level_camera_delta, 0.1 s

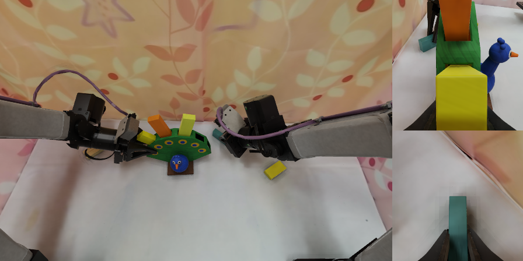R 88 547 305, -49 76 43, 66 0 75, 14. L -118 490 245, 95 33 -1, 2 -10 -99, 27. Camera 574, 0 86 52, 100 0 0

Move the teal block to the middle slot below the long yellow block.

R505498497499504496486 L500500500500500500473
